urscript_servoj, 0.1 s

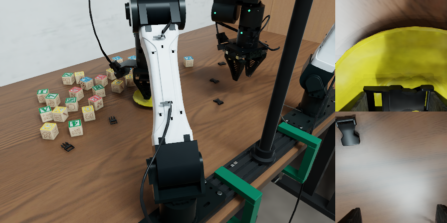R joints 23 75 50 -65 -1 33, 184 -172 99, -2 0 -100, -19 -98 0, 50. L joints -32 132 107 -67 -1 -76, 371 29 32, -5 3 -100, 71 -70 -6, 42. Camera -212 458 456, 62 -54 -56, -65 -76 0
servoj([0.3978, 1.3138, 0.8746, -1.1340, -0.0203, 0.5680]) # right
rq_move(119) # right
servoj([-0.5580, 2.3107, 1.8610, -1.1768, -0.0090, -1.3320]) # left
rq_move(141) # left

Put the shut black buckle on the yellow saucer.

servoj([-0.5576, 2.3136, 1.8697, -1.1329, -0.0148, -1.3315]) # left
rq_move(158) # left
